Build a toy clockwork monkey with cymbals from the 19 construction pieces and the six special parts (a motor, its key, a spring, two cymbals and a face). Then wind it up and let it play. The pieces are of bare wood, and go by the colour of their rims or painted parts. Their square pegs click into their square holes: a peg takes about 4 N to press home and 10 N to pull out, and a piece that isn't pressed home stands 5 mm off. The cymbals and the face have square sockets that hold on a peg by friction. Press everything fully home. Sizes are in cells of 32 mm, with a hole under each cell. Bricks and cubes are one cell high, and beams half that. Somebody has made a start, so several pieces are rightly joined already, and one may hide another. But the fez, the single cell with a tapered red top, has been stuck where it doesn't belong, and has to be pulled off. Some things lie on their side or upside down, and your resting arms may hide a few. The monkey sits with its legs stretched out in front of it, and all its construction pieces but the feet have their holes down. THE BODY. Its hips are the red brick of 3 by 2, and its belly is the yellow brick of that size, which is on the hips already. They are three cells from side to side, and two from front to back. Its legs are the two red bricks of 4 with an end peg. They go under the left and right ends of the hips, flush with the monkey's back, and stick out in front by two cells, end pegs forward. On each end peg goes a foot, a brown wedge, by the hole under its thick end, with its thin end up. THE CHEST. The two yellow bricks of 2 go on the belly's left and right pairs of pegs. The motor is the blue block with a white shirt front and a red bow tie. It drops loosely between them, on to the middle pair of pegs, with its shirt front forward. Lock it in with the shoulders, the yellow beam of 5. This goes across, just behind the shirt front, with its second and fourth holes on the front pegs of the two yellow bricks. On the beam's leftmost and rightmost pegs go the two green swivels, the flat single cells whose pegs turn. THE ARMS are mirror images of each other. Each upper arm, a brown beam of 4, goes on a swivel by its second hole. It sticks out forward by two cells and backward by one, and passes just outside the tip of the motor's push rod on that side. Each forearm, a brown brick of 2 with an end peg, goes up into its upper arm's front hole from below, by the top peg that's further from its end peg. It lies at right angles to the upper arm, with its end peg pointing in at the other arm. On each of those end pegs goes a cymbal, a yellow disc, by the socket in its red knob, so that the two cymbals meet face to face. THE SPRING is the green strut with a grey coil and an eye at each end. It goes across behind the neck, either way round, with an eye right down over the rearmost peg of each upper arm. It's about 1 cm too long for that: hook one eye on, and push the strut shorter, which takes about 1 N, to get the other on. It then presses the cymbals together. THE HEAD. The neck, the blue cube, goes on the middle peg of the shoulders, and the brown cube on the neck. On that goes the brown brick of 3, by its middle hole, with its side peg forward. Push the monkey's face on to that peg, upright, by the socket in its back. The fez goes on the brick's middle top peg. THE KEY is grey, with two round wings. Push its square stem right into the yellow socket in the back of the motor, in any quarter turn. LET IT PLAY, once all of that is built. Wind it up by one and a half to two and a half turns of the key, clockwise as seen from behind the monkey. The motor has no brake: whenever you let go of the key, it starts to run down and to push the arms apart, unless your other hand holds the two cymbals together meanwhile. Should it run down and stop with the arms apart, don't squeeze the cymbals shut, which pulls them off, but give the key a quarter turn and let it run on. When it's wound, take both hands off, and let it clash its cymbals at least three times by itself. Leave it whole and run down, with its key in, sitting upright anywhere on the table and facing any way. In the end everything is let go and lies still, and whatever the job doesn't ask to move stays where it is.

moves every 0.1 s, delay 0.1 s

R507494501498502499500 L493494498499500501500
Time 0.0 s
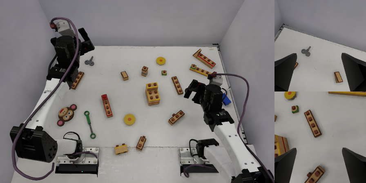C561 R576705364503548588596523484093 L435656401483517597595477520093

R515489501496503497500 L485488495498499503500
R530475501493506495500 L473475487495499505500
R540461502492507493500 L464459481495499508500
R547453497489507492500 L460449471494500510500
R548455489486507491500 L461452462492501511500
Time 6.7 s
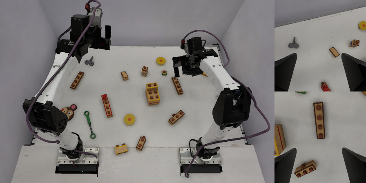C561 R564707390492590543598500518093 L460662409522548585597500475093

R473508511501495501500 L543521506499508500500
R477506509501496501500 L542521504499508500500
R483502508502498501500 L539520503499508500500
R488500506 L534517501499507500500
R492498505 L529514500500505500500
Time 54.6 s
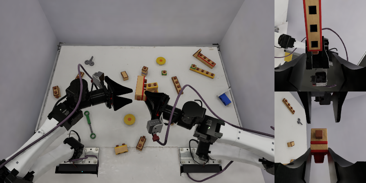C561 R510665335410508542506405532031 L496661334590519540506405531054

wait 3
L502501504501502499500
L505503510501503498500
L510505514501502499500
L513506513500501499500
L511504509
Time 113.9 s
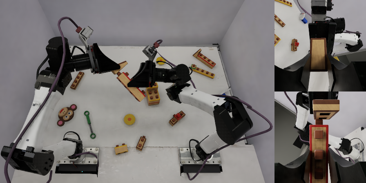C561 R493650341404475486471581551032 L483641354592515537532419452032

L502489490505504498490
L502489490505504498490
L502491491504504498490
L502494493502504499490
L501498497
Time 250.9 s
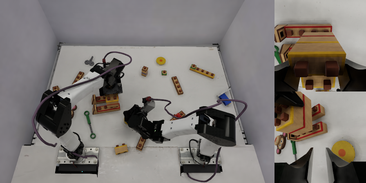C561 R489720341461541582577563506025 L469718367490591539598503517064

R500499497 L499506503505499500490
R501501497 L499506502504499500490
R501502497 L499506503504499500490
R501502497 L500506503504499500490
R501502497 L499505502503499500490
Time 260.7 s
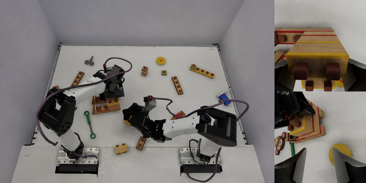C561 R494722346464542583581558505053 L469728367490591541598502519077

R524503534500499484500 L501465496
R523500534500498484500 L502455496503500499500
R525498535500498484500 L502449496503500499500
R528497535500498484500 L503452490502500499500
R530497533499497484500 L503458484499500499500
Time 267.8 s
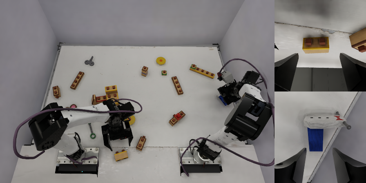C561 R632731368504588548584471546053 L483732299509597476597498525086

R503520506 L503529484500496500500
R503515505500502500500 L500527490499497501500
R502510504 L499523494499497502500
R500509502499502500500 L495521494498498504500
R499507501499502500488 L494517493498498504488
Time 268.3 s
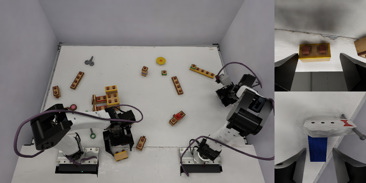C561 R633737368504588548584472546053 L484738295509597477597497526086

R499504500499502500488 L495513494498498503488
R500502500499503500492 L495511494498498503491
L495511494498498503500
L495510494498498503500
L495510494498498503500
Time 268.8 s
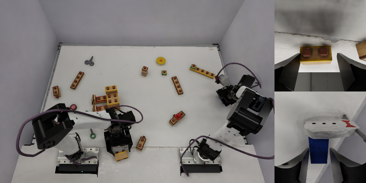C561 R633739368504588548585472545041 L484739295508597476596498527075

L495509495499499503500
L498505497
R500500500500501500460 L500502499500499500460
R501499501500500500460 L500500500500499500460
R501499501500500500469 L500500500500500500460
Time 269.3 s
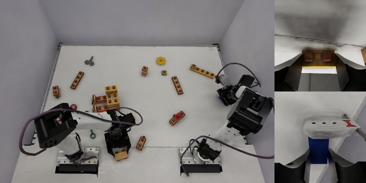C561 R633739368505588547586472544032 L483742294507597475596500528064

R501499501500499500469 L499500500500500500460
R501499501500499500469 L499500500500500500460
R501491501 L499492500
R500483501 L499484500
R500471500 L499472500
R501461501 L500461500
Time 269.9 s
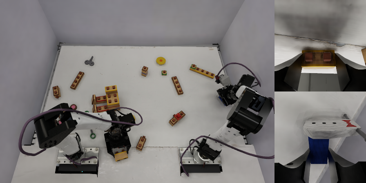C561 R632738367503589545586475544032 L482740293506597475596502528064

R502462503 L503465502
R503467504504499497490 L502476501
R502477503504499497490 L498488499
R501484501503500498490 L498492499
R502485502503499498490 L501492500
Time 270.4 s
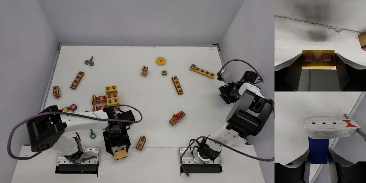C561 R632733367503590544586475544032 L482734293506597475596501528064

R502484503503499498490 L502492501
R503485504503499498490 L503493501
R503487504503500498490 L504494502
R503492505503500498490 L503496501
R502497503 L501498501
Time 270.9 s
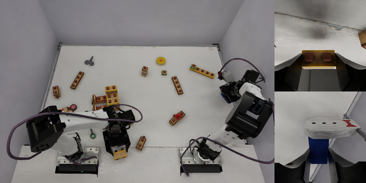C561 R632729368504588546586473544032 L482732294506597475596501528064

hold
hold
hold
hold
hold
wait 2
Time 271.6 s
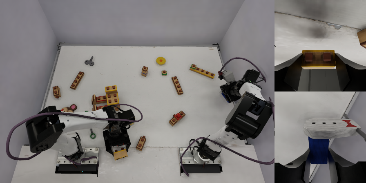C561 R633729368505588547586472544032 L482732294506597475596501528064

hold
R500502499
R499502499
R499502498
R492495498 L501493505503501499490
R485489498 L501487511507503499490
R478483504500497498490 L502480521513505497490
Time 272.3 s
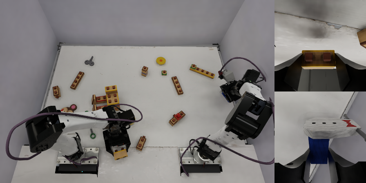C561 R633728369505588548585471544032 L482731294507597476596500528064

R472479509502495496490 L502476529519507497490
R473484518505491492490 L500478535523508498490
R477491523507489489490 L497480539525508500490
R479497527508488487490 L496483542526508501490
R480499528509487485490 L496483544527507502490
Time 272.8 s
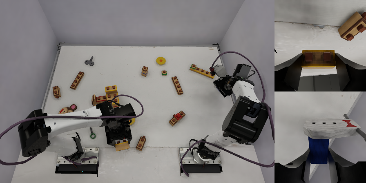C561 R622723377506584554576461552032 L485721304513599499598487518064

R480495531512486483490 L497483546528507502490
R479491533514486482490 L497482548529506502490
R477486533516486482490 L498482550530505503490
R476481534518486482490 L499481552530504503490
R473477533519486482490 L501479554531503502490
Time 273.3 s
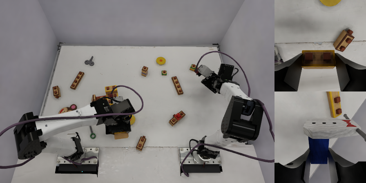C561 R611723387507576565556443560032 L483716317512596526599486506064

R471475531520487482490 L502478555532502501490
R468473528521487483490 L502476555533501501490
R467471525522488484490 L502475555533500502490
R479474518518492488490 L502480544526499501490
R478471517519493489490 L499481543526497502490
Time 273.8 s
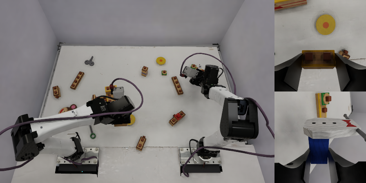C561 R597720395503563578535426558032 L483711330511586551599487499064

R475468515520493489490 L497481542526496502490
R478473511517494491490 L497484537523496502490
R471471509518492491490 L494485537524495503490
R471468507519493491490 L491486537524494505490
R475470505518495492490 L491488533522494504490
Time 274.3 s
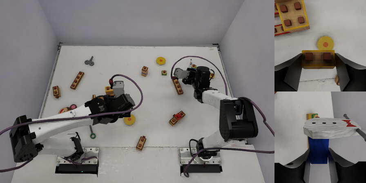C561 R586714400499548587519414548032 L482706341508571570600491497064

R470468502519494493490 L489486534523492504490
R469465500521494493490 L488484534524491504490
R475467499520495494490 L488485531522491503490
R471465496521494495490 L486485530523490504490
R472462493522495496490 L484485528523489504490
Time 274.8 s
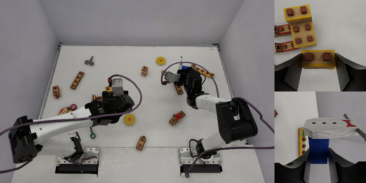C561 R572708400491534593507407535032 L479704349501557582600496501064

R474464492521496496490 L485485526522489504490
R471462487521495497490 L483487524522488503490
R473459485523496498490 L481487523522487503490
R476461483522497499490 L481490520520487503490
R478461481521497500490 L483494517518488502490
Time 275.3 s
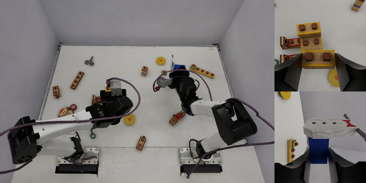C561 R559701396481517597499402517032 L474703355491540591600502509064

R484463482519498501490 L487497514515489501490
R488467483517499502490 L488501512513490501490
R492470484515500502490 L489502510511491501490
R495475487513501502490 L491503509509492501490
R498478488511501502490 L492505507507493500490
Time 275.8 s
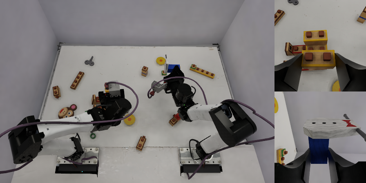C561 R552694391476504597498400504032 L472704357486531594599502514064

R499481489510501503490 L494506506506494500490
R500483489509501503490 L493508505505495500490
R499484489508501503490 L493510504504495501490
R499485489508501502490 L493510504504495501490
R499486489507501502490 L494509504504495501490
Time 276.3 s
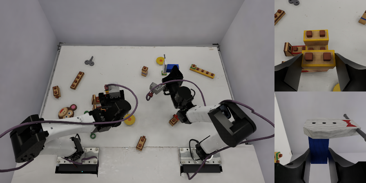C561 R549690389474497596498400497032 L472707358485529595599501516064

R502488490507501502490 L494507504504495501490
R503490493505501502490 L493504503504495501490
R505491494505502502490 L493502503504495500490
R505492495504502502490 L493501503504495501490
R505492495504502502490 L492502503503495501490
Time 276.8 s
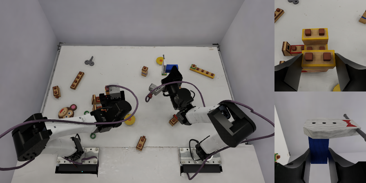C561 R548689387473494596498400494032 L472709358485528595599501516064

R504493495503502502490 L492502503503495501490
R503494496503501502490 L493502502503496501490
R502494497502501502490 L496500501502497501490
R502496498 L499499501
R501498499
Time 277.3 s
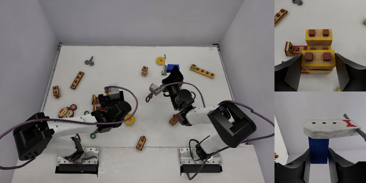C561 R549687386475491596500400491032 L470710359480526595598502520064

L501498500
R499502501 L502498500
R499503501 L502498500
R499503501 L502498500
R499503501 L502498500
R499503501 L502498500
R499503501 L501499500
R499503501 L501499500
R499503501 L501498500
R499503501 L502499499500501499490
R499502501 L503499498500501498490
R500502501 L503499498
R500502501 L502500498501501498490
R500502500 L503499498501501497490
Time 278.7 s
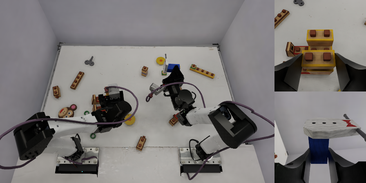C561 R549686386475490596501400490032 L470710359480525595598502521064

R500502500 L503499498501501497490
R500502500 L503499498501501497490
L503499498501501497490
L502500499
hold
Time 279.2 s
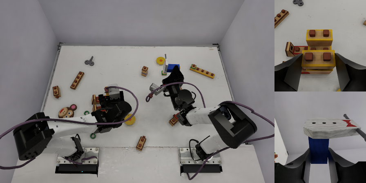C561 R549687386475491596500400491032 L470709359481525595598501520064

hold
L500503499
L499504499
L499504499
L499503499
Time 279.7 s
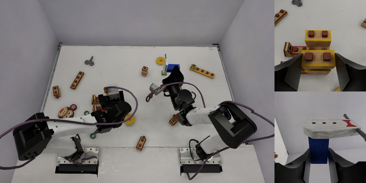C561 R549687386475491596500400491032 L470709359481525595598499520064

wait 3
L500502500
L500503500499500501490
L500503500
L500504500499500502490
L500505500
L500506500498500503490
L500507500498500503490
L500508500498500504490
L500508500498500504490
L500509500498500503490
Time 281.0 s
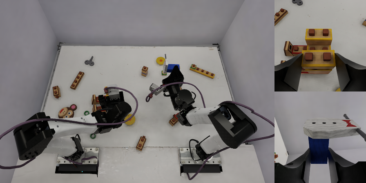C561 R549687386475491596500400491032 L470710359481525595598500520064

L500509500
L500509500
L500508500
L500508500
L500509500
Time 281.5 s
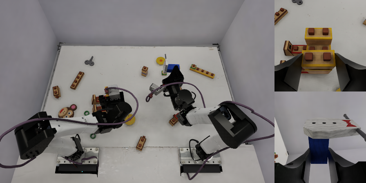C561 R549687386475491596500400491032 L470711359480525595598500520064

L499509500
L499508499498501502490
L499509499498501502490
L499509498497502503490
L499508498497502503490
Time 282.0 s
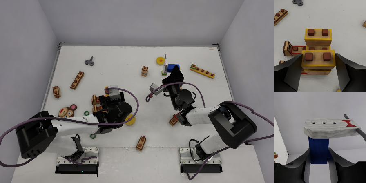C561 R549687386475491596500400491032 L471710359479523595598499522064

L499508498497502503490
L499508498497502503490
L499508498497502503490
L499508498497502503490
L499508498497502503490
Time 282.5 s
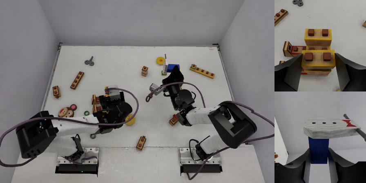C561 R549687386475491596500400491032 L471710359479523595598499521064

L499508498497502503490
L499508498496502503490
L499507497496502503490
L499505497497502503490
L499504497496502503490
L499503497496502503490
L498503497497501503490
L498503496497502503490
L497503496497501503490
L496503495497501503490
L496504495497501503490
L496504494497501503490
L496505496496501503490
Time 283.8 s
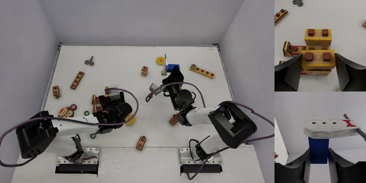C561 R549687386475491596500400491032 L471710359479523595598499521064

L495506497496501504490
L496508497496501504490
L497509498496501504490
L497509498496501504490
L497509498496501504490
L498509497496502504490
L498509497496502504490
L498509497496502504490
L498509497496502504490
L498509497496502504490
L498509497496502504490
L498509497496502504490
L498509497496502504490
L498509497496502504490
L498509497496502504490
L498509497496502504490
L498509497496502504490
L498509497496502504490
L498505497497502503490
L498501497497502503490
L498497497497502502490
L499493497497502502490
L499490497498502501490
L499486497
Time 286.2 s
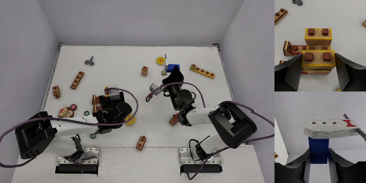C561 R549687386475491596500400491032 L470711359480525595598500520064

L500484500
L499483501502499498490
L500485502503498498490
L500486503503498498490
L500487503503498498490
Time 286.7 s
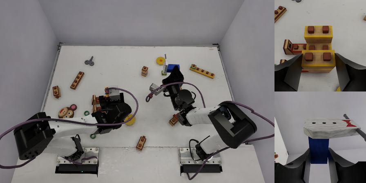C561 R549687386475491596500400491032 L470712358482527594598502518064

L500488503503498498490
L500488502503498498490
L500488502503498498490
L500488503503498498490
L500488503503498498490
L500488503503498498490
L500488502503498498490
L500489502503498498490
L500489502503498498490
L500489502503498498490
L500490502503498498490
L500492502503498498490
L500494502503498498490
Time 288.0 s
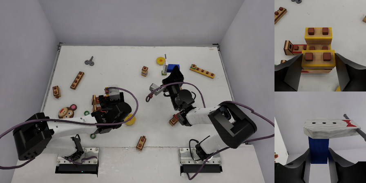C561 R549687386475491596500400491032 L470710358482526595598501519064

L500498501
hold
hold
hold
hold
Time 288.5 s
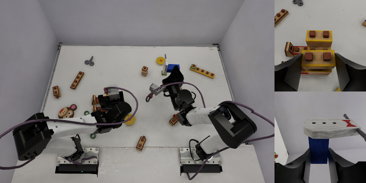C561 R549687386475491596500400491032 L470709358480525595598499520064

L500502499
L500503499
L499503499
L499503499
L499503499
L499503498499501502490
L499503497
L499503496498502502490
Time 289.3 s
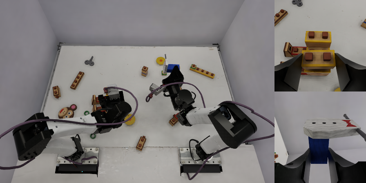C561 R549687386475491596500400491032 L471708359481524595598498520064

L498503496
L497502496
L497503497
L497504497498501502490
L497504497498501502490
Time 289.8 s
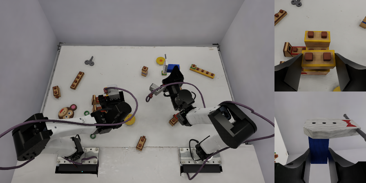C561 R549687386475491596500400491032 L471708358482524595598498519064

L497505497498501502490
L498504498
L499504498
L500503499
hold
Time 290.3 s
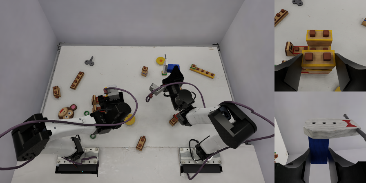C561 R549687386475491596500400491032 L470709357481525595598500519064

hold
hold
hold
hold
hold
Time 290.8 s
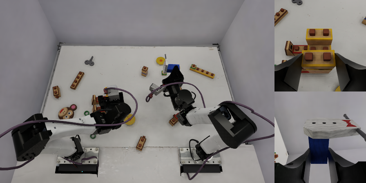C561 R549687386475491596500400491032 L470709357482526595598500519064

hold
L500500500
L500501500500500501490
L500502500
L501503501
L500504501499500502490
L501505501
L501506501499500502490
L501508501498500503490
L501509501498500504490
L501509501498500504490
L501507501498500503490
L500507501498500503490
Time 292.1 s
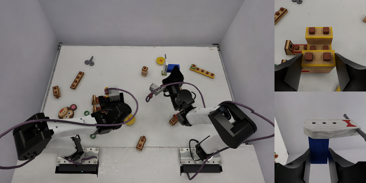C561 R549687386475491596500400491032 L470711357482526595598502519064

L500507500498500503490
L500507500498500503490
L500507500498500503490
L500506500498500503490
L500505500498501503490
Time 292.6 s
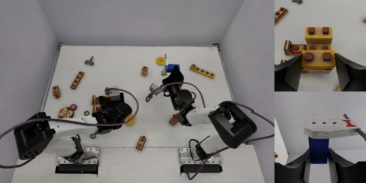C561 R549687386475491596500400491032 L470711358481526595598502519064

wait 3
L498512496496502503490
L495524492492503504490
L493534488488505508490
L489543484485507511490
L489542484485507511490
L490540484486507510490
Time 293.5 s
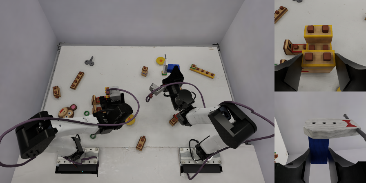C561 R549687386475491596500400491032 L470713357481527594598503519064

L490537485486506510490
L489537485486506512490
L489537485486506512490
L493524490491504508490
L496512495496502504490
L497504498499501502490
L499497501502499500490
L498498500
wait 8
L499499500501500500514
L499499500501500500514
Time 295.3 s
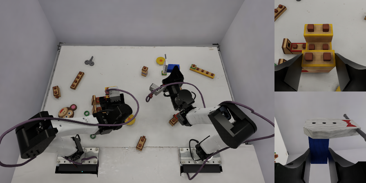C561 R549687386475491596500400491032 L471713357481527594598502519064

L499499500500500500514
L501496501
L503495502501499497500
L503495502501499497500
L503495502501499497500
L504487496501499497500
L505479489501499497500
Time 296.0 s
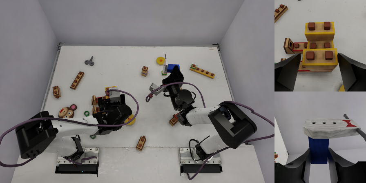C561 R549687386475491596500400491032 L470714357481528594598504518077

L501467484500499497500
L492460481499498498500
L486472485498497500500
L474478493493496501500
L464485500488495502500
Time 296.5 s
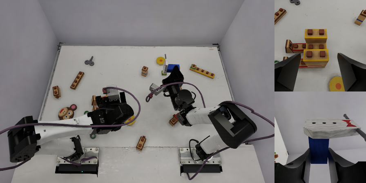C561 R549687386475491596500400491032 L471701352484528595598497517077

L463485503486496500500
L469487506482496496500
L477496504478498494500
L485507503474499494505
L490513501472499493505
